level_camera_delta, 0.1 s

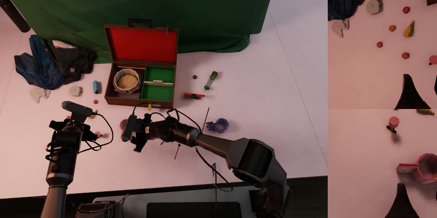R -138 800 264, -63 75 19, 24 -4 97, 41. L -315 700 258, -29 83 49, 89 42 -19, 30. Camera 903, -2 91 42, 100 2 0

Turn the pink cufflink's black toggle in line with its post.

R453508504501507508499 L486502500499486491499
